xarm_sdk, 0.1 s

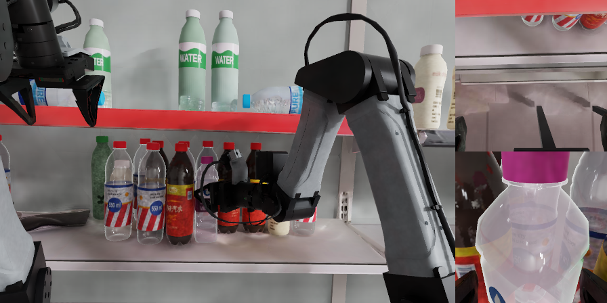R 413 51 128, 61 79 -8, 79 -61 0, 76. L 197 280 300, 46 2 -89, 1 -100 -1, 98. Camera -252 -1 297, 99 1 -10, 2 -100 2
right.set_servo_cartesian([412.8, 50.5, 128.1, -178.9, -85.1, 51.5])
right.set_gripper_position(656)
left.set_servo_cartesian([196.7, 280.3, 300.0, -179.2, -27.2, 0.3])
left.set_gripper_position(850)

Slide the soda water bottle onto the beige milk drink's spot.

right.set_servo_cartesian([414.7, 50.7, 125.5, -176.9, -84.8, 49.0])
right.set_gripper_position(648)
left.set_servo_cartesian([196.7, 280.2, 299.9, -179.2, -27.2, 0.3])
